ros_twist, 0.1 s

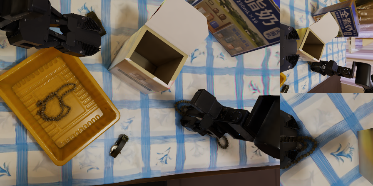R 280 -238 15, 10 14 -98, 82 -57 0, 12. L 445 99 277, -7 -88 -46, -100 8 1, 0. Camera 300 191 852, 6 -31 -95, -2 -95 31

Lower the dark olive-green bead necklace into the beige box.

right_twist: {linear: {x: 0.000, y: 0.000, z: 0.000}, angular: {x: 0.00, y: 0.00, z: 0.00}}
right_gripper: {position: 0.000}
left_twist: {linear: {x: 0.000, y: 0.000, z: 0.000}, angular: {x: 0.00, y: 0.00, z: 0.00}}
left_gripper: {position: 0.000}
